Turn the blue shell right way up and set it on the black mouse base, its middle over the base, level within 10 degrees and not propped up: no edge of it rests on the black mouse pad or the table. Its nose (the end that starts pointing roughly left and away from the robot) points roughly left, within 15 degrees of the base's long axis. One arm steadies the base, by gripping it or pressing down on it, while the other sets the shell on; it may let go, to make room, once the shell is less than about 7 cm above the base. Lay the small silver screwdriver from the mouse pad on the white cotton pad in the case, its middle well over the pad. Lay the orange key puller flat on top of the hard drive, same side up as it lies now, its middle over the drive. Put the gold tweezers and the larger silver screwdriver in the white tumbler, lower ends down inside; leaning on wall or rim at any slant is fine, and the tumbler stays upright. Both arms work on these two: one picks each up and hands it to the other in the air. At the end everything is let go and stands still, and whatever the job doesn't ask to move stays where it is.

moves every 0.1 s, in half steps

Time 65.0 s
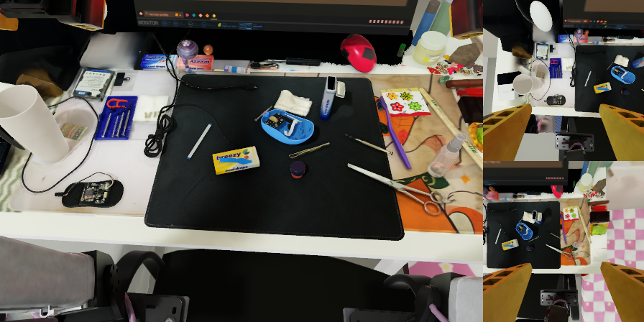C555 R574558335502589545600500494094 L440558344500587548600502496094

R496516500500492504493 L523518503500494500490
R492530501498482510493 L549534508497486499490
R486542502498474516500 L566546511499480498494
R486522508505478511500 L540522512504478498500
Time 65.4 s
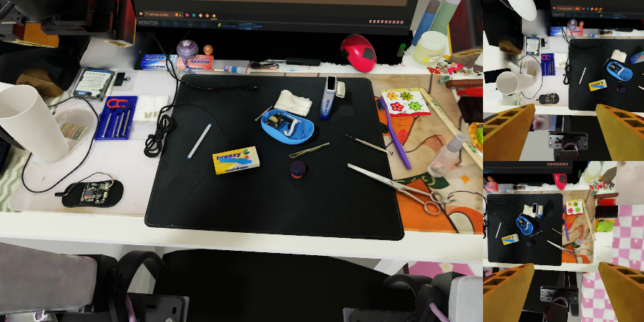C555 R573564334496592540600505498088 L450565344501590543600501496085

R481520512507474512500 L532518515509472501500
R478522514508470514500 L538518519509468501500
R477532512508466518500 L555534518506468500500
R481522510508474514500 L537522515506472500500
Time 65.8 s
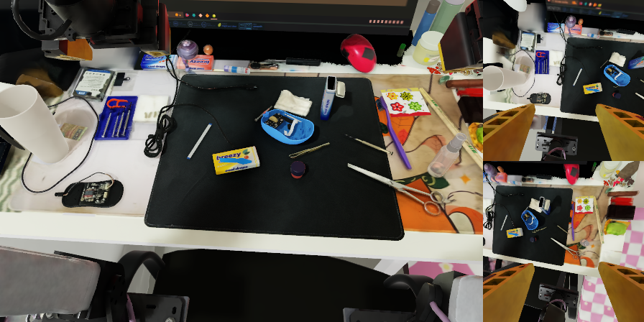C555 R572569334486591538599512509088 L459570344497590543600501505085

R479522513508472514500 L532528519504470500500
R478526516507470517500 L540534522504468500500
R479536513504466520500 L555546522503468501500
R483528511504474516500 L538534519502474499500
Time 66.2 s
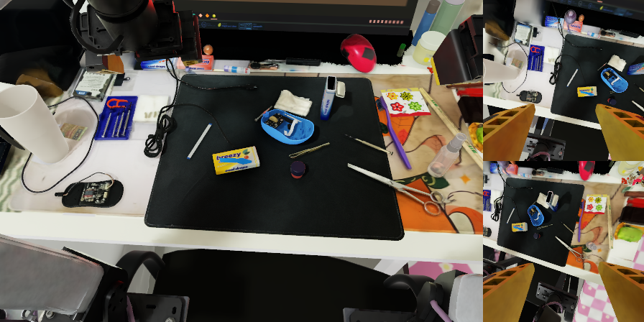C555 R570575334476590535596518519088 L467577346493591541599501514085

R481526510507472517500 L535532520504472500500
R478526509508470518500 L541532520504470500500
R475536508505466522500 L556544520503470501500
R480528509505474517500 L541536515501476502500
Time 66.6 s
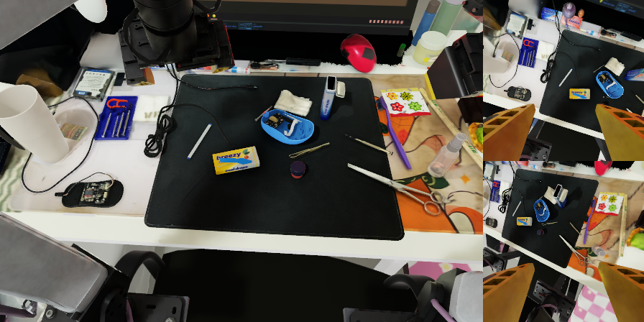C555 R568581335465588531592525530088 L476583348490591539597500524085

R477528507505472517500 L537536517503472501500
R479526507508472518500 L541536515504470500500
R476534506505468522500 L555544518503470501500
R480528504503476518500 L541532515503476501500
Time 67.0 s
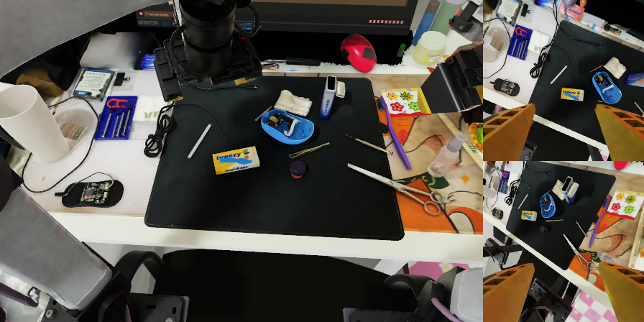C555 R567586335456586526586531541088 L485591348486592536594502534085

R478526505504474520500 L541526520504476500500
R477526503504474520500 L546520522506474500500
R475536502504470524500 L560530525506472500500
R478528499502476521500 L546524517504478500500
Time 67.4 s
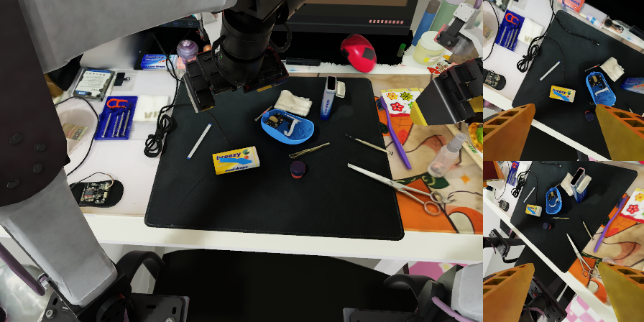C555 R565592336448583520578537550088 L494597350483593533590501543085

R482510499504484516500 L544526516504476500500
R485494500505492511500 L546524517504474500500
R487490499505496511500 L559534521503472503500
R487492499502496510500 L541530511502480504500
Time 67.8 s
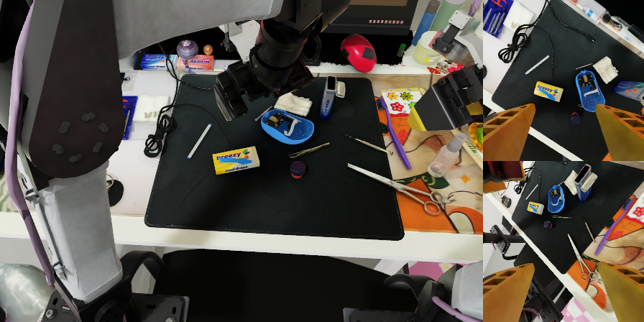C555 R564594336446582519575538554088 L504603352482593532586500551085

R487492499502498510500 L538532508500478504500
R488492498501498508500 L541530511502476504500
R492494497499500507500 L552534515502476504500
R494498496 L539532505499480507500
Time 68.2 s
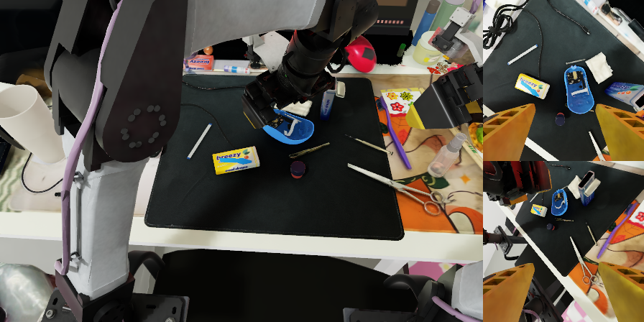C555 R563593336443580519574539555088 L513609355480593530581498559085

R497500497 L526528500499482507500
L518518501499482507500
L518518501499484507500
L515520500497488508500
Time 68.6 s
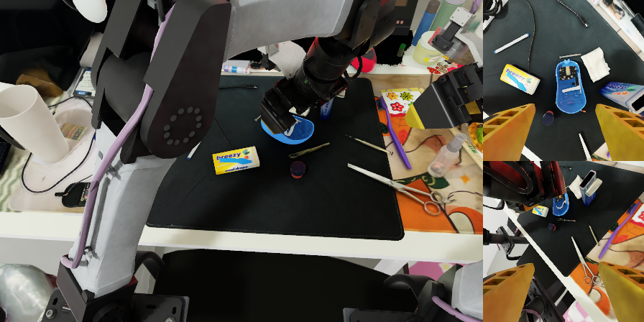C555 R563592336442579519573540555088 L519613356479594528576497565085

L509518496495490509500
L504514494495490509500
L502512495497492508500
L501512493497494508500
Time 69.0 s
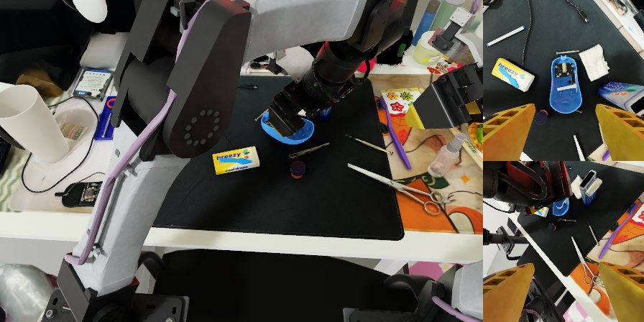C555 R563592336442579519573540555088 L522615356478594527573498568085

L503514492495494509500
L504514494495494509500
L500510494495496509500
L492508490495496509500
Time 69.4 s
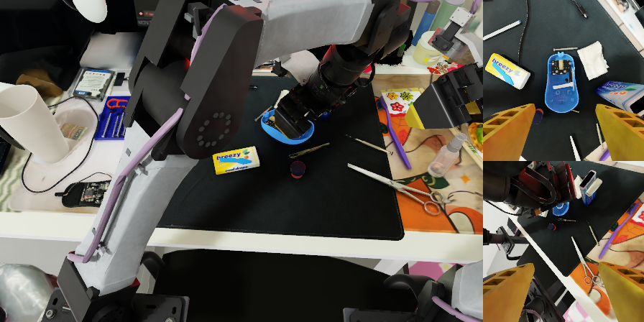C555 R563592336442579519573540555088 L524617357477594527572498569085

L489504489495498509500
L490502491495498509500
L490502491495500509500
L490504491495500509500
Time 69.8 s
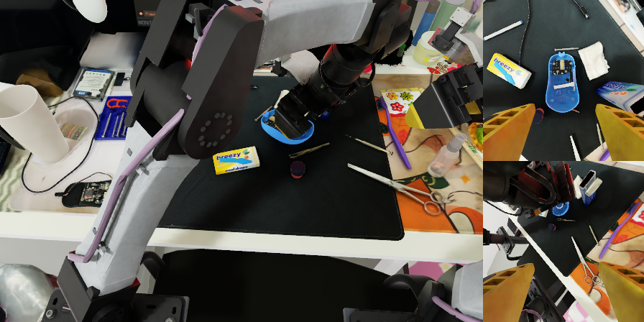C555 R563592336442579519573540555088 L523616356476594526571499570085

L490506491497500508500
L493504494
L495500498
L496498502
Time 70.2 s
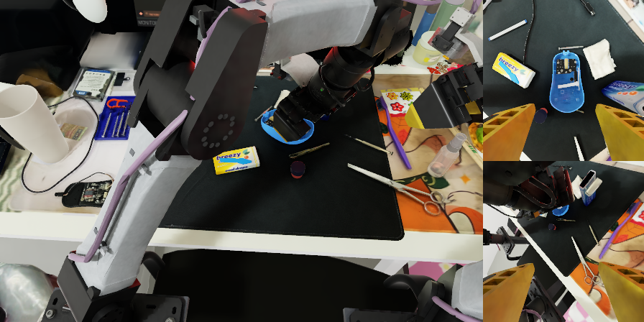C555 R563592336442579519573541555088 L523617355474593524571502570085

L497498503
L500498504
L500498504
hold
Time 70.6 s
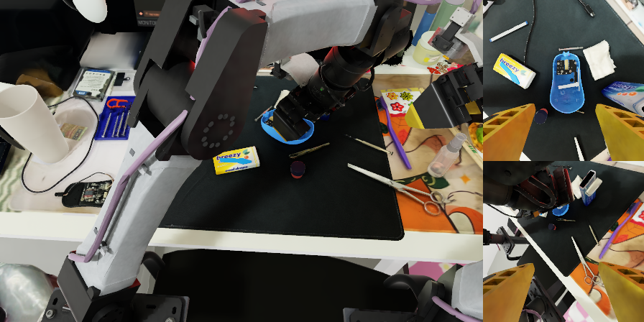C555 R563592336442579519573541555088 L522617355473593525571502570085

hold
hold
L499516507499500498492
L497530512499498498492
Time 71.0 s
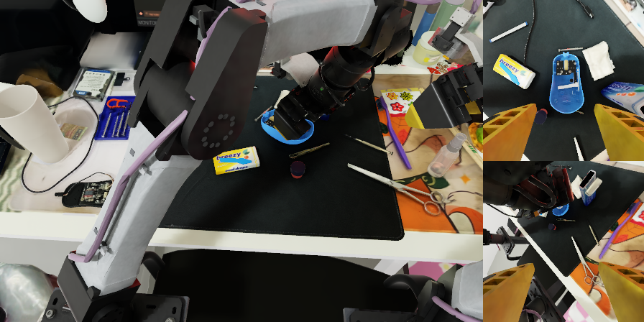C555 R563592336442579519573541555088 L523617355474593525571501570079

L498530510
L496540506
L493540505
L493540505
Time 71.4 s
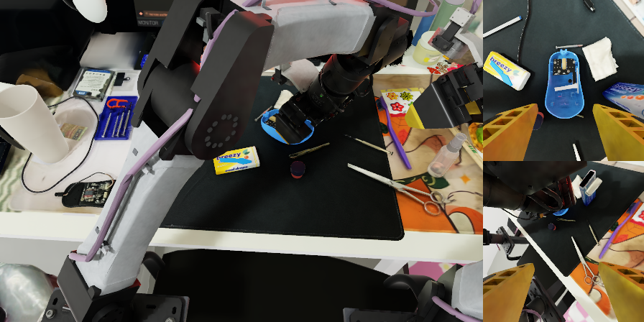C555 R563593336442579519573540555088 L523621356474593525571501570077

L493530505
L495526504
L495526504
L494530502
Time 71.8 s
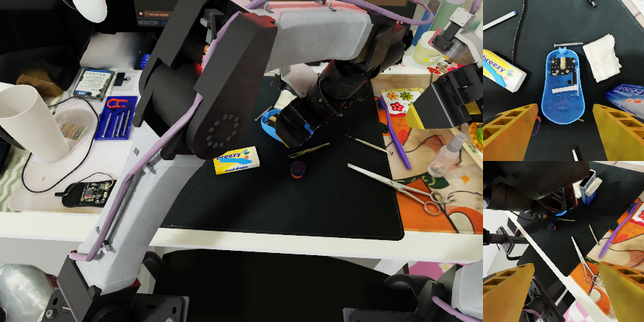C555 R563593336442579519573540555088 L523624356474593526571500570077

L492532501
L492532501
L494524500
L494518502
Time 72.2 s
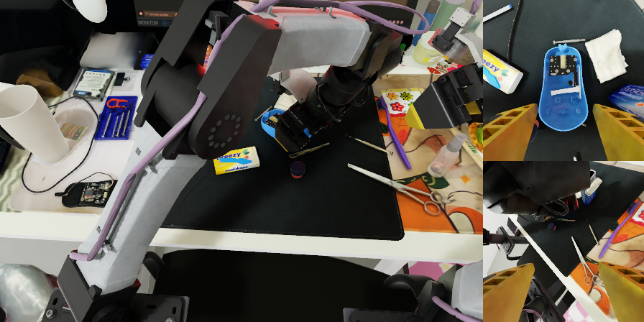C555 R563593336442579519573540555088 L523627356474593525571501570077

L494514500
L492512501
L491512499
L491512499
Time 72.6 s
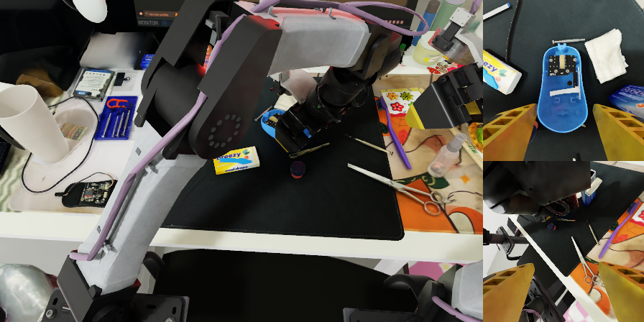C555 R563593336442579519573540555088 L523627357474593525571501570077

L493510499
L498506501
L500502500
hold
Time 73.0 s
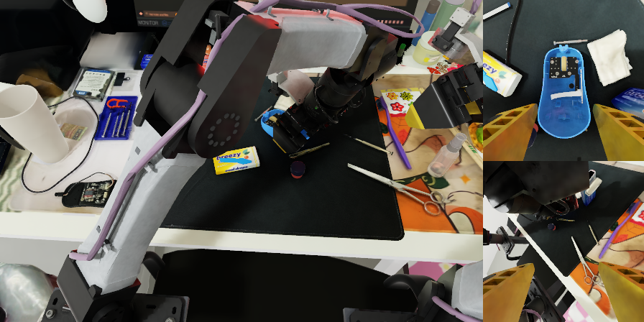C555 R563593336442579519573540555088 L522628357474593525571501571077

hold
hold
L501500497498500501495
L501500497498500501495
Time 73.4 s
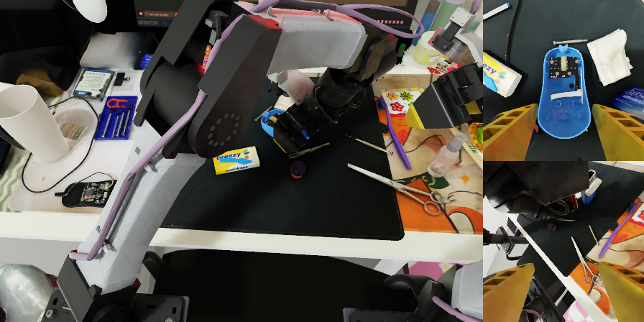C555 R563593336442579519573540555088 L522628357474593525571501570074

L501500497500500500490
L501500497500500500490
L501498497500500500490
L501498497500500500490
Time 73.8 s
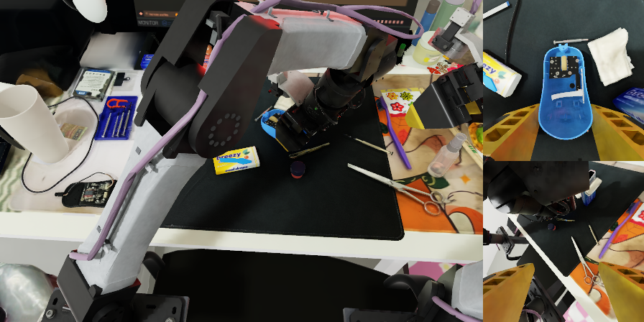C555 R563593336442579519573540555088 L522629357474593525571501570063

L501498497500500500490
L499498498500500500495
L500498500500500500495
R489498505499510509500 L500468500500500500495
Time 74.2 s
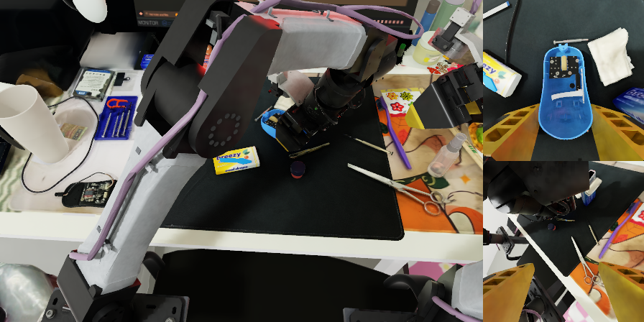C555 R563593336442579519574540554088 L522629357473593525571502570063

R479498511500518520500 L502438499500500500505
R475496513500522522500 L502426499
R467488520504530529500 L500416500507502491500
R462480527508536534500 L491418495509504485500
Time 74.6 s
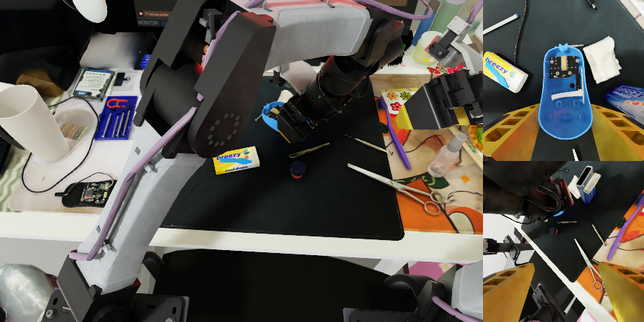C555 R560596336437575522575550543088 L522622356474593524571502570063

R454474530510540539500 L488420492516506471500
R452468535511542541500 L493422499525510457500
R450464541512542543500 L499432507532510447500
R451464543512542543500 L510438518536512441500
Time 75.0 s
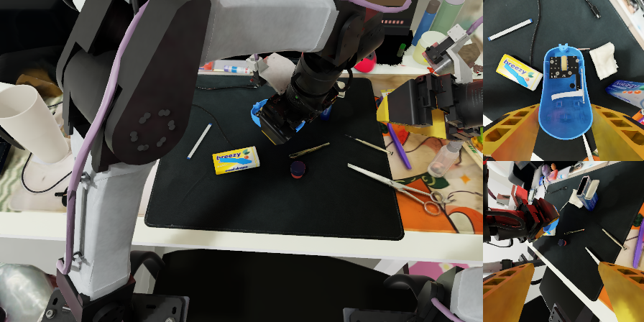C555 R554597338431564535573564526088 L516615351487595529573489568063

R454462545510538544500 L521442524539512438500
R457460546508534544500 L525440524541514437500
R457460548506528545500 L529434527543514436500
R456460545504524546500 L530428529544514436500
